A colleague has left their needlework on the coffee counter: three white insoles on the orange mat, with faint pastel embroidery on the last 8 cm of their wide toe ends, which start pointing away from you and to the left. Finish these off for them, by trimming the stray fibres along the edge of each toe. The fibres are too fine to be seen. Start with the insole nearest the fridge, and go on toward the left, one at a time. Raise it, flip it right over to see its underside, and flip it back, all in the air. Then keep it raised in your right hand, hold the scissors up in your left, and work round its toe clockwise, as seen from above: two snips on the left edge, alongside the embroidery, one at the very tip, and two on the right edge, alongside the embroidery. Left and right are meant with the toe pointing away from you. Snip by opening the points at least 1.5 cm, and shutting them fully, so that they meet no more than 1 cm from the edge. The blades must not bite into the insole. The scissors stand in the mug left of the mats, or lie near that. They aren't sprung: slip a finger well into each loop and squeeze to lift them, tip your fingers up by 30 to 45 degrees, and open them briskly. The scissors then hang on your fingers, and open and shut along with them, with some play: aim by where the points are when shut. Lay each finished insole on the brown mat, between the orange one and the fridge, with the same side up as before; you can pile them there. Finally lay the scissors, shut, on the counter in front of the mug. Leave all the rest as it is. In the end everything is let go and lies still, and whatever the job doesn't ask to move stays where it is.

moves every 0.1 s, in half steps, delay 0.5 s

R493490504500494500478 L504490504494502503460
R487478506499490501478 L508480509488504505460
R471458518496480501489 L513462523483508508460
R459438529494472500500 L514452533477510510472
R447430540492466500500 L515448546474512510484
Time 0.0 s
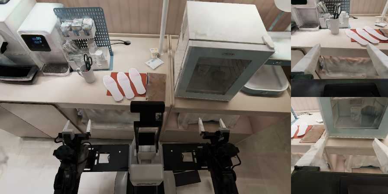C559 R585693337497511599600506502098 L417689331495508600600502505099

R437430546492466500500 L513448553474512507495
R428438554492470500500 L510454564476514506500
R426448559490476498500 L509456573477516505500
R406460560490474495500 L489464583479506503500
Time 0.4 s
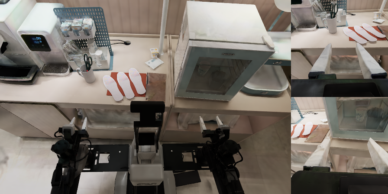C559 R581688339487513598599507512077 L420684334500516599600505499047

R412466566492482497500 L497468589479514503500
R402482564490482495500 L492476596480516502500
R403492566490486495500 L486478601484516501500
R395508566492488494500 L479490605486516499500
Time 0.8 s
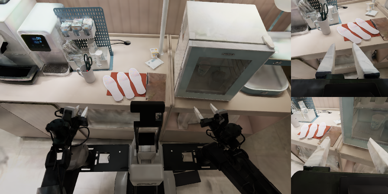C559 R569676349468518593595508531077 L423674345510532594599510487037

R396518567492492494500 L475496609485516498500
R393534564490494492500 L467506613486516496500
R396540567492498491500 L463512614490516495500
R400552569492500491500 L455524611493516495500
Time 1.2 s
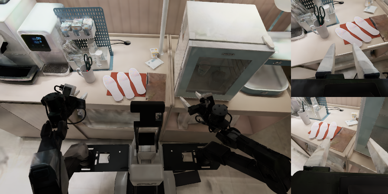C559 R551671361457525587590507543077 L422667363518543588597509476037

R406562572493502493500 L452530611495516494500
R411572575495506494500 L444542608496516493500
R413580574495506494500 L441548605497518494500
R419588571497506494500 L434558597499516493500
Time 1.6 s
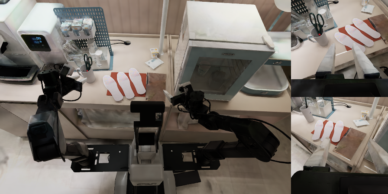C559 R531675374454532583588506547077 L418666384530550582593505463037

R424592568497508494500 L433562593503516492500
R432602562496510496500 L442566582505512493500
R435606559499508496500 L454566574505510493500
R449606551500506497500 L485546552503508497500
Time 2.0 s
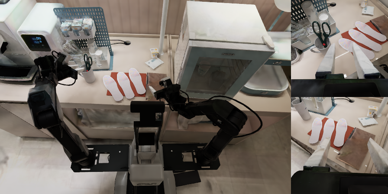C559 R514688387458537582590504544077 L409672406543549576587501451037

R460602545500506497500 L507526534
R479570530 L512504516
R489542518 L510494508
R497510511 L504496502
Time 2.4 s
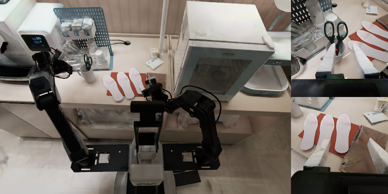C559 R500706400464540584592501539077 L398684423553545572581497442037

R498498507
R498496504
R498498504
R498498504
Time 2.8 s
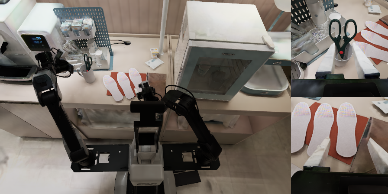C559 R493724406467542584593499537077 L397689429555544571580497440037

R500498503
hold
hold
R501508504 L504502504
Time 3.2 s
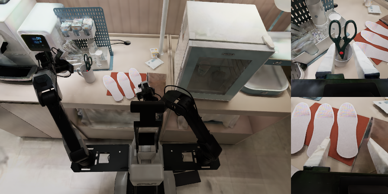C559 R493724407467541585593499537077 L397688429555544571580497440037

R500516506 L508506509501502499500
R499532511502502496500 L519514524507504496500
R501544516502502493500 L525524534507506493500
R499550511 L534534537506506495500
R501550507 L535536539504506496500
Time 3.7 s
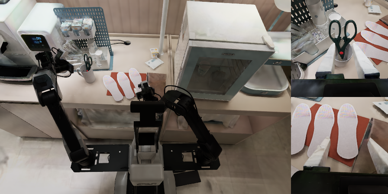C559 R493724407467541585593500537077 L397688429555544571580497440037

R501536504 L532530533503504497500
R503524503 L525524528
R503508503 L521516527
R503504503 L523514528
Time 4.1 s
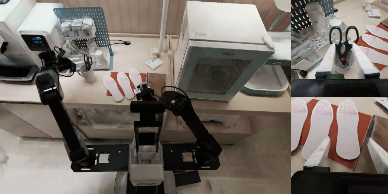C559 R492730409468541585593497536077 L400690434557539572579499438037

R501504501 L520514522
L516512515
R503502500500500500468 L507506507500502500472
R503502500500500500468 L501502504500502500472
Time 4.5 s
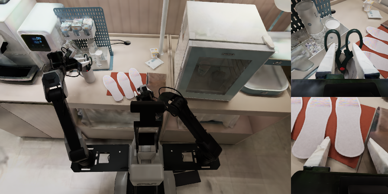C559 R492737410468541586593497536077 L406695440559537572577498437037

R501502501500500500482 L499502501500500500485
R501500501500500500485 L497502500500500500486
R503502500499500499485 L497502500500500500486
R503502500499500499486
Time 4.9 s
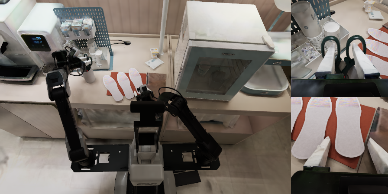C559 R492737410468541586593497536070 L410697444560537571577498436031

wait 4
R500488500 L499490499501500499490
R500476500 L499478496503500497490
R499444501500500506490 L495446491509500495490
R491412502502496511490 L494416487516500491490
R483386505501498534490 L489390485520500490490
R481384506497504551490 L488380484522500491490
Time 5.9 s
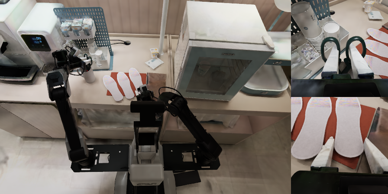C559 R492737410468541586593497536060 L410697444560537571577498436024

R484406509492514569490 L487382482522500491490
R481428509486520586490 L488384481520500490490
R480436507483520591490 L498386477523496490490
R481436506483518591490 L511388474527492489490
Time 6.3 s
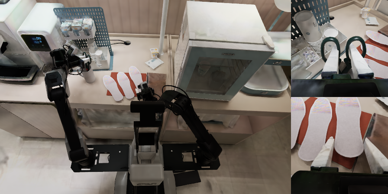C559 R492728410466541584593502537060 L410689443562530572577496436024

R484434503483516591490 L546390464535484485490
R486430502483512594490 L572394457541478482490
R487426501482510597490 L599398448542480484490
R489428499483506594490 L598398447541478482490
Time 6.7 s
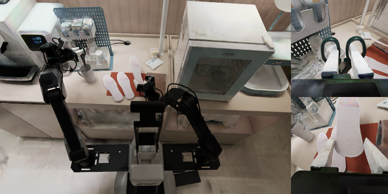C559 R490712412458529586582552522060 L407668440564516576577497436024

R492428497483504594490 L592396447542478481490
R493428495481500595490 L593396445542480481490
R496426493483496594490 L585410450536484483490
R498426491483494594490 L574420457533486486490
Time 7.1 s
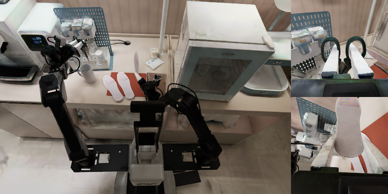C559 R488701413455514588532595501060 L414649435552490585585501448024

R501428489482492597490 L551440467523490490490
R502430487483490594490 L534458475516496494490
R503436489484488584490 L515470484510498496490
R503440489488488576490 L503478489507500499490
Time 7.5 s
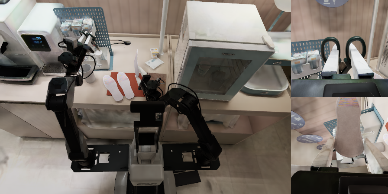C559 R487690414454498589465592484060 L431631427533462587594501465024

R501452489494490554490 L499482490
R498464489497494532490 L499482490
R496478490499496517490 L499482490
R495482491504496507490 L499482490
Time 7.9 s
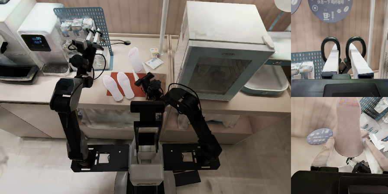C559 R488679413457483589417546469060 L440624423525450583596500471024

R495486491504498504490 L499484490
R495488491 L499490493
R493490493 L500496497
R495490494
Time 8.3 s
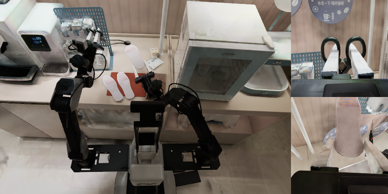C559 R490673413460475588408516463060 L441623423524449583596499471024

R495492494
R499494496
R499496499
R500498500
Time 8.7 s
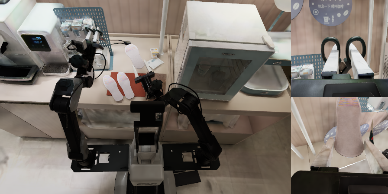C559 R490672413460474588408515463060 L440621421524448582596500471024

hold
hold
hold
L500500500500500500530
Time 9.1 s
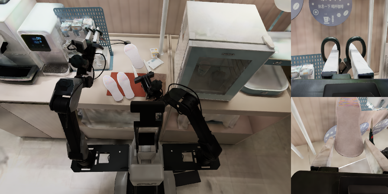C559 R489671412460473588408514463060 L440621421524448582596500471024

L500500500500500500530
L499502501500500500521
hold
hold
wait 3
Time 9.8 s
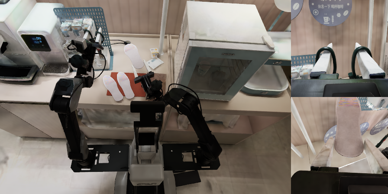C559 R489671412460473588408514463060 L440621421524447581596500471050

hold
hold
hold
hold
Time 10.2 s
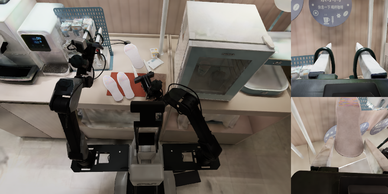C559 R489671412460473588408514463060 L440621421524447581596500471052

hold
R494504500504500486490 L503506500497500500500
R490508501509502471490 L506512500493502501500
R479520503516504440490 L510526499487504504500
R470530506521506416490 L511536498483506505500
R469534507526504406490 L516548497477510507500
R469534504529502404490 L519556497474510510500
R472536501530498405490 L516550497475508509500
R473536500532494404490 L514544495478508506500
R476536497533490405490 L510528496486506505500
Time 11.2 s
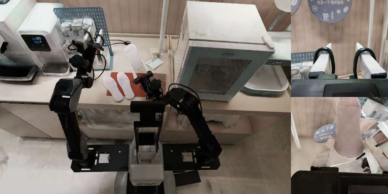C559 R486674412455478587417546468060 L441624422526452584596500470052

R478536496534486407490 L507516496491504502500
R481536493536482408490 L504504496
R483536491536480408490 L502500496
R486536488537474410490 L502498496500500500460
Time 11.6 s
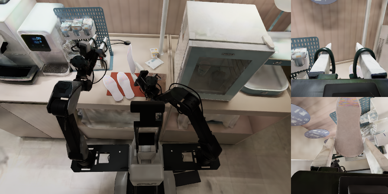C559 R480681413446495584470594486060 L444636422534469589593500464053

R487534485538470411490 L502498496501500501460
R492534485538468414490 L502496496501500501471
R494534481538464414490 L500496497500500500482
R483526475532466428490 L500496497500500500526
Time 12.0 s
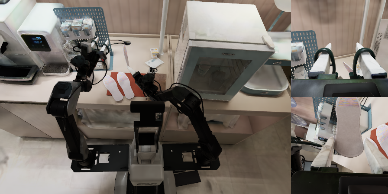C559 R476689412440513579539591514060 L445639422536474590593499462053

R469516469525468445490 L501498499500500500526
R441506456519474467490 L500500500500500500519
R423502448508480485490
R430506453503486492490 L500500500500500500460
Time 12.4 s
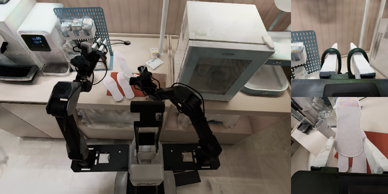C559 R475696409438531572578540549060 L445639422536475590593499462028

R449510465502490493490 L500500500500500500460
R483498491502496496490 L500500500500500500471
R510488508 L500500500500500500482
R516488512 L500500500500500500482
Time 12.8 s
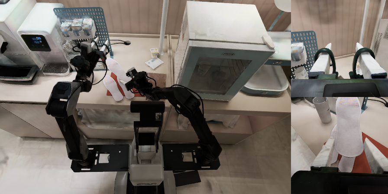C559 R467696403437539566573504568060 L445639421536474590593499462053

R515486511 L500500500500500500482
R508494506
R506502503
R503506503
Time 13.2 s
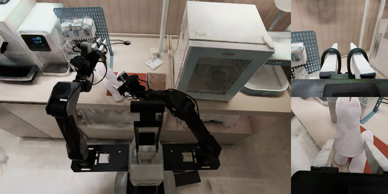C559 R458696396434541563569501572060 L445639421537474590593499462029

R503504503
R503504503
R503506503
R503504503
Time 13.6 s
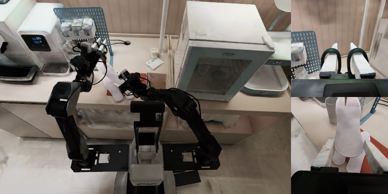C559 R460694398434540564570501572060 L445639421537474590593499462028

R501504501
hold
hold
hold
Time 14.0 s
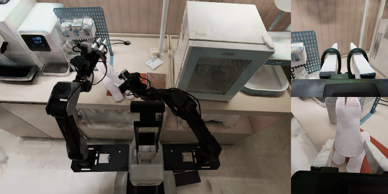C559 R460694398434540563569501572060 L445639421537474590593499462028

R525506491 L500500500500500500526
R549510483 L500500500500500500526
R562504482 L500500500500500500519
R557490483
R540478494
R525472504
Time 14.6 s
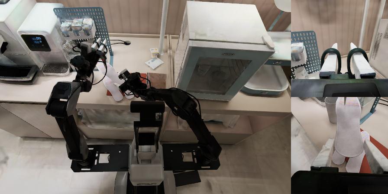C559 R461694398434540563569500572060 L445639421537474590593499462031

R515480508
R511482506
R504488502 L500500500500500500460
R503492500 L500500500500500500460
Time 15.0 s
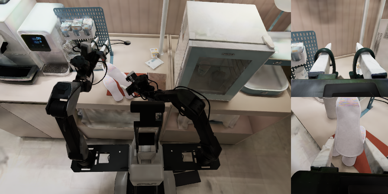C559 R471694395434541563569500572060 L445639421537475590593499462053

R501494499 L500500500500500500471
R501496499 L500500500500500500482
R501496499 L500500500500500500482
L500500500500500500482
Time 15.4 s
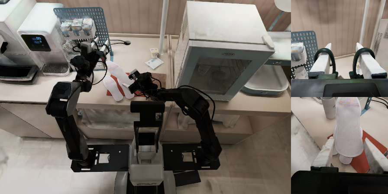C559 R474691396434541563569500572060 L445639421537475590593499462046

hold
hold
hold
hold
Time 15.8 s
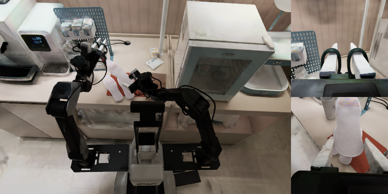C559 R474691396434541563569500572060 L445639421537475590593499462028

R502518485 L500500500500500500526
R503540468 L500500500500500500526
R508534461 L500500500500500500519
R504518456
R508486479
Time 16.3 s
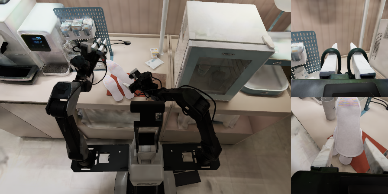C559 R474690396434541563569500572060 L445639421537475590593499462028

R513470499
R512474508
R511482509
R504492504 L500500500500500500460
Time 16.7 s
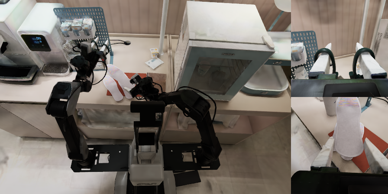C559 R476696391435542563569500572060 L445639421537475590593499462053

L500500500500500500460
L500500500500500500471
L500500500500500500482
L500500500500500500482
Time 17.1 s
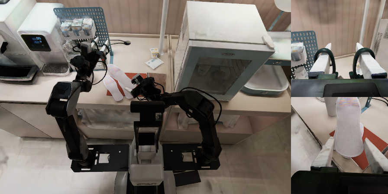C559 R477692390434541563569500572060 L445639421537475590593499462053

L500500500500500500482
R494522470 L500500500500500500526
R490546439 L500500500500500500526
R487542420 L500500500500500500519
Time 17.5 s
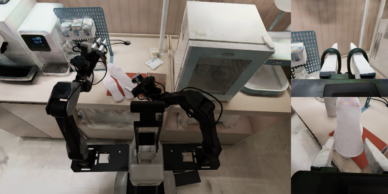C559 R478691390434541563569500572060 L445639421537475590593499462028

R488522422
R502490460
R510470491
R514474506
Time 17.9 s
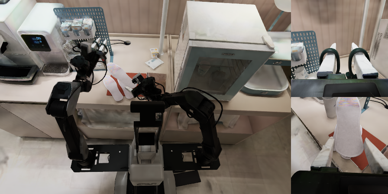C559 R478692388435539565570500571060 L445639421537475590593499462042

R511484509
R506494503 L500500500500500500460
R503496503 L500500500500500500460
L500500500500500500471
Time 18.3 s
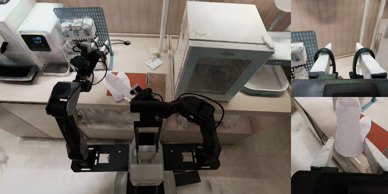C559 R476696376434541563569500572060 L445639421537475590593499462052

L500500500500500500482
L500500500500500500482
L500500500500500500482
hold
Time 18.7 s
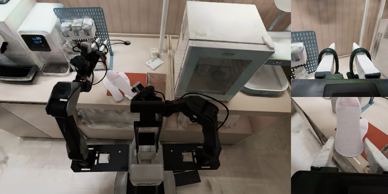C559 R478693377434541563569500572060 L445639421537475590593499462034

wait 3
R466510495 L500500500500500500526
R434518492 L500500500500500500526
R417520486 L500500500500500500519
R420516483
R459492497
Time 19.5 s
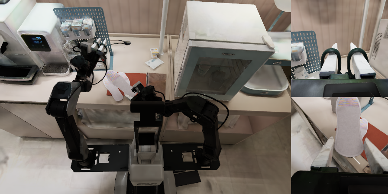C559 R478693378434541563569500572060 L445639421537475590593499462028

R493478504
R510478508
R510482508
R506492503 L500500500500500500460
